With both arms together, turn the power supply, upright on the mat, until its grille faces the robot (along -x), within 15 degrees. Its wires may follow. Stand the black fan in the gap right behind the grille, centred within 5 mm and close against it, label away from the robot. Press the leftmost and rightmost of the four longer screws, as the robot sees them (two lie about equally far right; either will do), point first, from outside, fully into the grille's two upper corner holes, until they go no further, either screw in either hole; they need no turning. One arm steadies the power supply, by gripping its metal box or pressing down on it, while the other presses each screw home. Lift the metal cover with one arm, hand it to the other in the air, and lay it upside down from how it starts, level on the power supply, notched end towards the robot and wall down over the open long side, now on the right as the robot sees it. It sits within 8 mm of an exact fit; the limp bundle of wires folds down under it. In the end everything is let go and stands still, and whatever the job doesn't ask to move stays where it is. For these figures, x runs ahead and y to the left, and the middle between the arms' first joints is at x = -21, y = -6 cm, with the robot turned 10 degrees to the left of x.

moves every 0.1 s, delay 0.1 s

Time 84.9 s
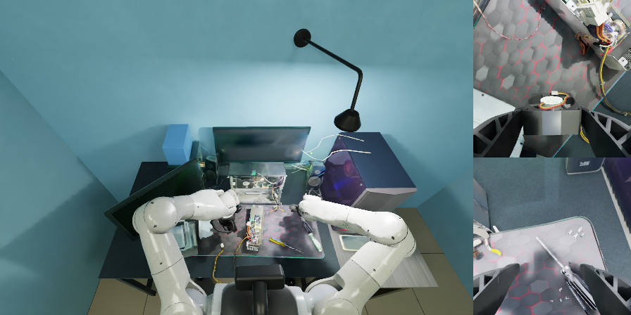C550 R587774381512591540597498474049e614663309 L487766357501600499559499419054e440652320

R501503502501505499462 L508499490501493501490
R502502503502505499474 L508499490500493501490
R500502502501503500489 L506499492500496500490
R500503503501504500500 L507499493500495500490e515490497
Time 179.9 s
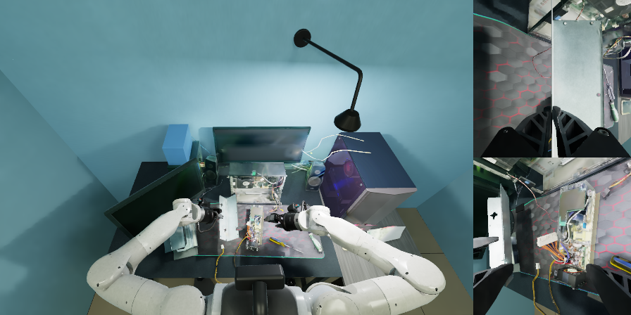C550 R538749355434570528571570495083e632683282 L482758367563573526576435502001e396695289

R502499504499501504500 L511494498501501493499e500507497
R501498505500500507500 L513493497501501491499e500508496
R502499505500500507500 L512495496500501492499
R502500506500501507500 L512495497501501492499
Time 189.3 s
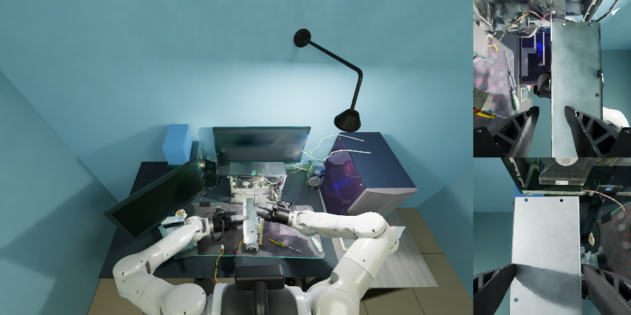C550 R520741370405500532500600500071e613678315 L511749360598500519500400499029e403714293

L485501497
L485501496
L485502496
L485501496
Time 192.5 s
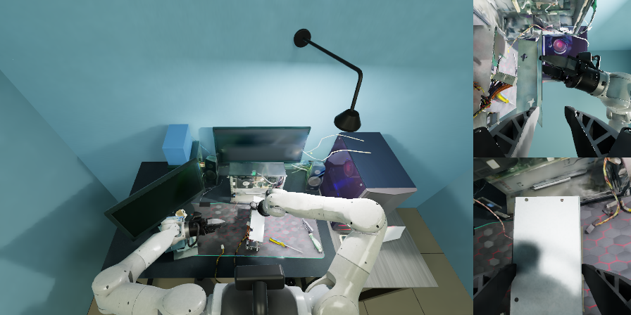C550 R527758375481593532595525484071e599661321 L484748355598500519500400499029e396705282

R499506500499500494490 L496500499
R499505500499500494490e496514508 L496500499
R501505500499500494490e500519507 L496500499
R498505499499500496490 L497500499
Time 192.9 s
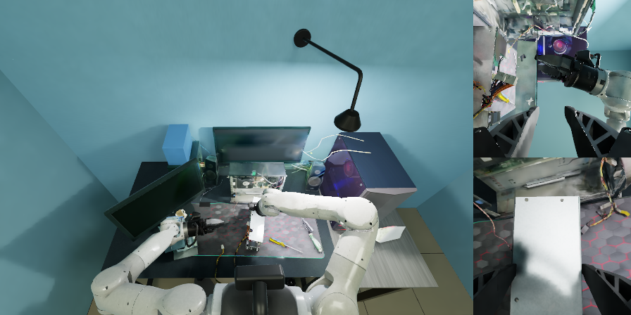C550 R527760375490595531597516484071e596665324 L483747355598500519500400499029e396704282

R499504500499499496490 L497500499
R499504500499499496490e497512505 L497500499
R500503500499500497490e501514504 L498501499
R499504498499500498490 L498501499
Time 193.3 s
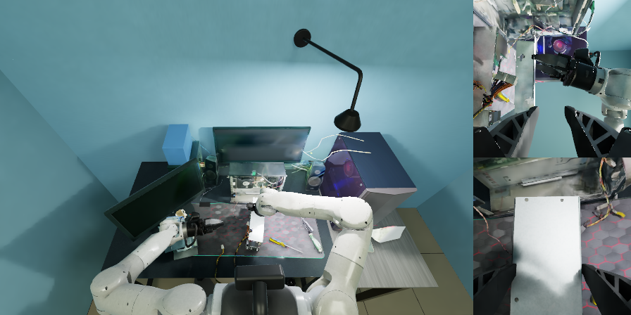C550 R526761375494595530598511484071e595668326 L483747355598500519500400499029e396704281

R501503500500500497490 L498500499
R500503500500500496490 L497500500
R501504500499500496490e496509504 L497500499e500495503
R501504500499500497490e497510504 L498500499e499495503
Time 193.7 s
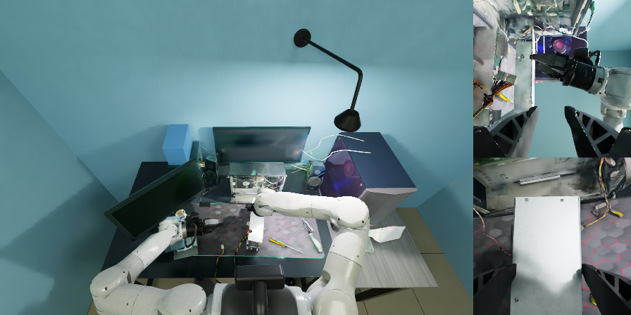C550 R527762375499596530598506484071e593670327 L482747355598500519500400500029e396704281

R499504499499500497490 L498501500
R500503500500500496490 L498500500
R500503500500499497490 L497501499
R501504500499500497490 L498501499
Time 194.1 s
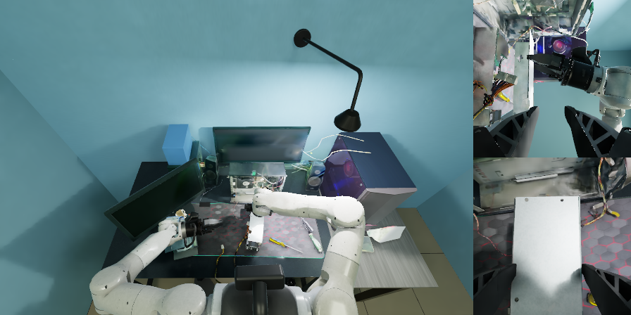C550 R526763375502596529599503484071e592672329 L481747355598500519500400499029e395703282

R501504499499500497490 L498501499
R501502499e499506502 L499501499
R501501499e501506501
hold
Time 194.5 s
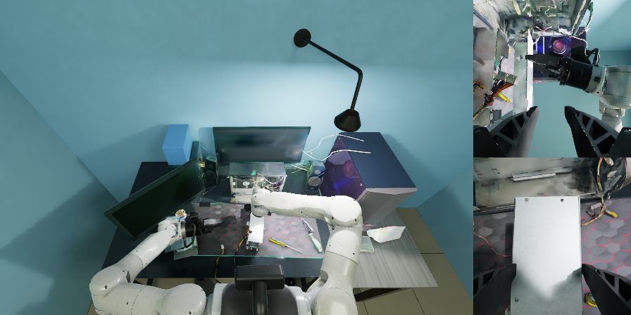C550 R527764375505596528599500484071e590672330 L481747355598500519500400499029e395703282

hold
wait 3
R500506500
R500512500
R499516499
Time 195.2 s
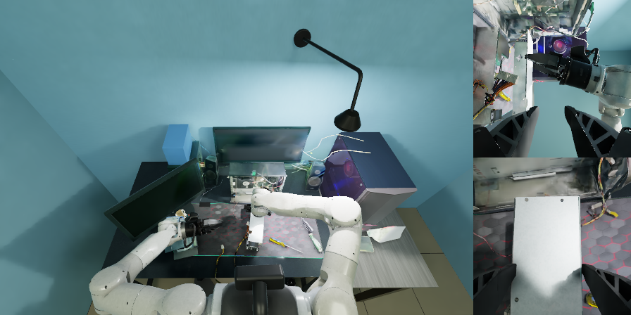C550 R527766375505596528599500484071e590674330 L481747355598500519500400500029e395703282

R499516499
R499514500
R500512500
R500511500
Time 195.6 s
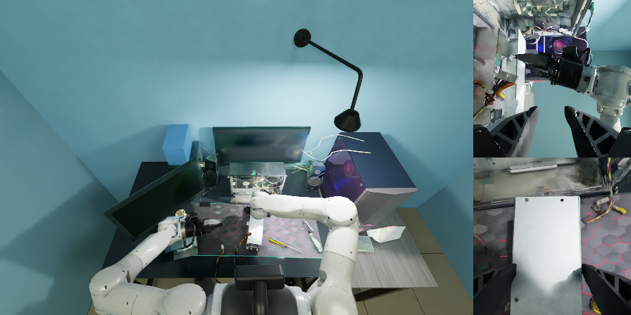C550 R526771375505596528599500484071e589677331 L481747355598500519500400500029e395703282

R500511499
R499510499
R499509500e496498501
R499508500e496496501
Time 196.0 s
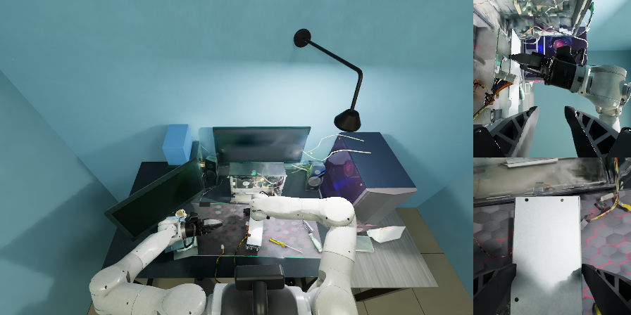C550 R526775375504596528599500484071e588678331 L481747355598500519500400500029e395703282

R501506501501500501490
R501505501
R501505499
R500505499
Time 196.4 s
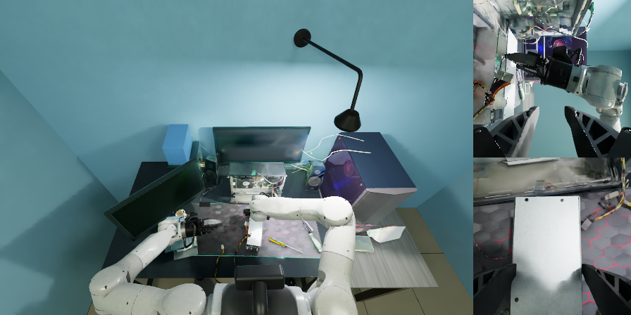C550 R526777375503596529599501484071e587678332 L481747355598500519500400500029e395703282

R500505499
R500505500e495497501
R500504500e495496501
R500502501
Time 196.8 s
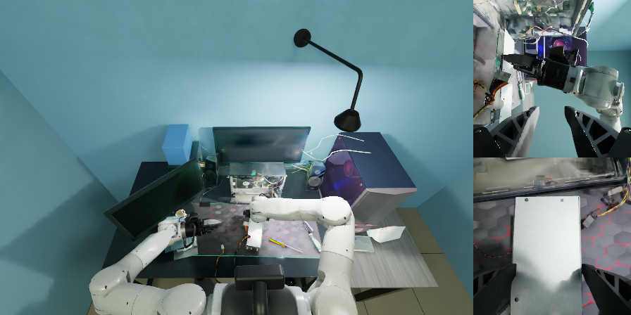C550 R526779375503596528599501484071e586678332 L481747355598500519500400500029e395703282

R500502501
R500503500
R500504500
R500503500
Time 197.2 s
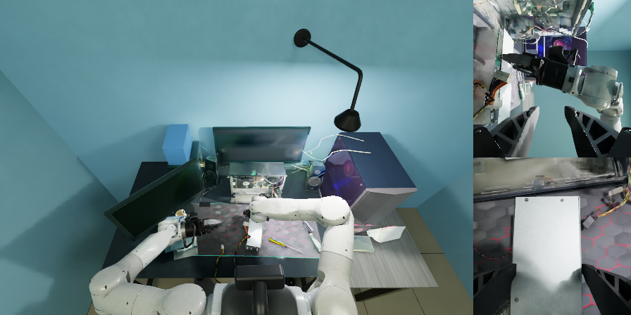C550 R526780375503596529599501484071e586678332 L481747355598500519500400500029e395703282

R500503500500500501490
R500503500
R501504500500500502490
R501503500
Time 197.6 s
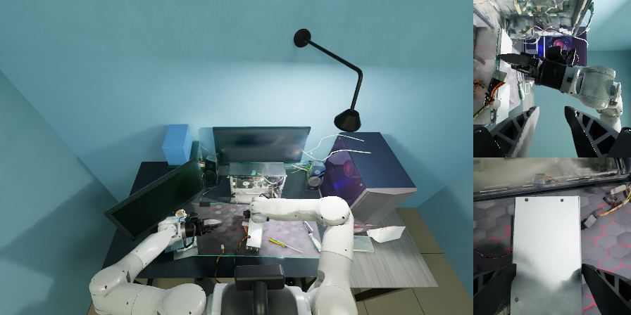C550 R526781375502596529599503484071e586678332 L481747355598500519500400500029e395703282

R501503499e499497500
R500503499500500501490e498496500
R500502499
R500502499
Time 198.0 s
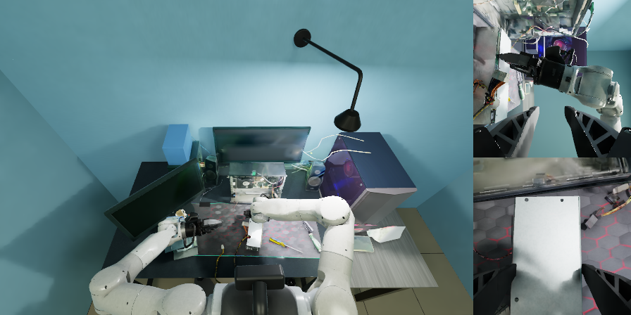C550 R526782375501596529599504484071e586678332 L481747355598500519500400500029e395703282

R501502499
R501502499
R501502499
R501502499
R500501499
R501501499
R501502499500500500514
R501502499500500500513
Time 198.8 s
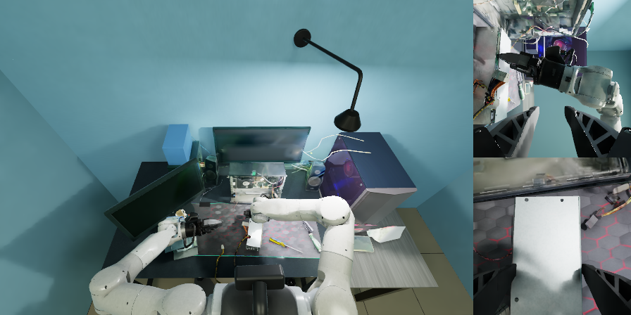C550 R526782376501596529599504484071e586678332 L481747355598500519500400500029e395703282

R500501499500500500511
R500500499
hold
hold
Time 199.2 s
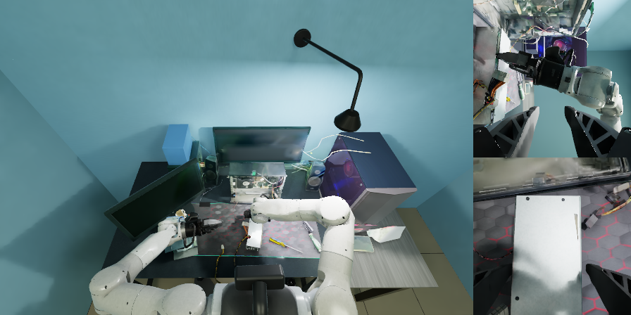C550 R526782375501596529599504484082e587676332 L481747355598500519500400500029e395703282

hold
R500482494
R500464489
R498453489
R498453488
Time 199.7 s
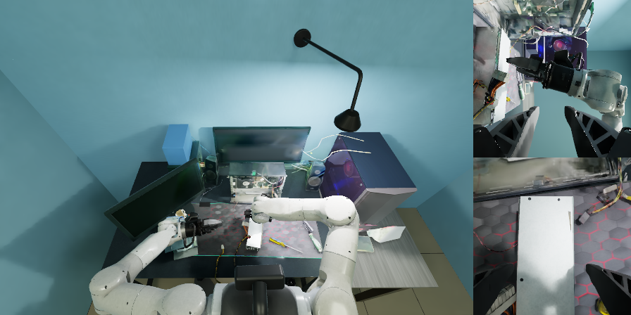C550 R526771371501596529599504484082e589673330 L481747355598500519500400500029e395703282

R498472493e512495494
R498490499e507504498
hold
hold
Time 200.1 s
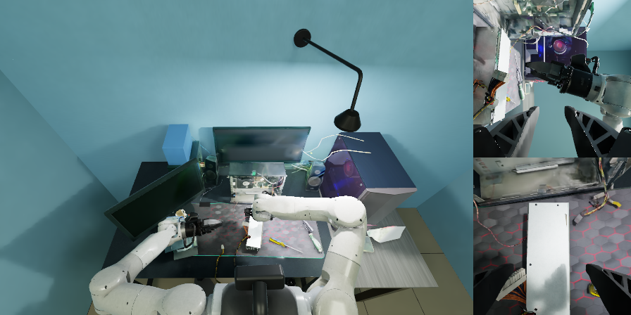C550 R526764370501596529599504484082e593670328 L481747355598500519500400500029e395703282

hold
hold
hold
hold
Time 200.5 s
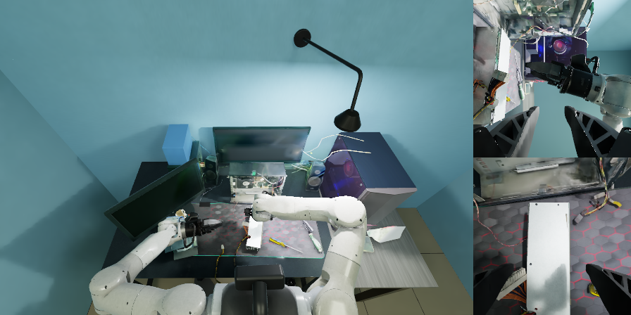C550 R526764370501596529599504484082e593670328 L481747355598500519500400500029e395703282

hold
hold
hold
hold
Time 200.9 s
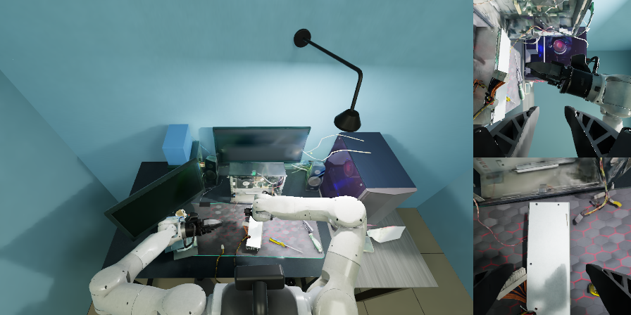C550 R526764370501596529599504484082e593670328 L481747355598500519500400500029e395703282

hold
hold
hold
hold
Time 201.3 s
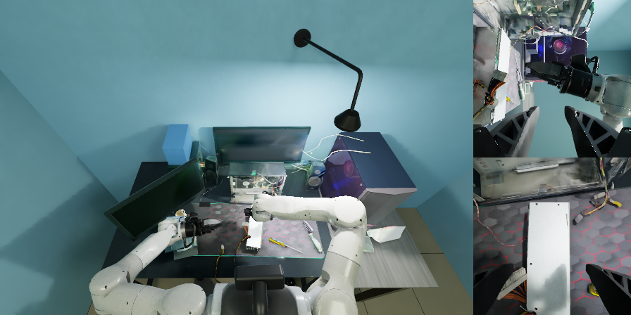C550 R526764370501596529599504484082e593670328 L481747355598500519500400500029e395703282

done
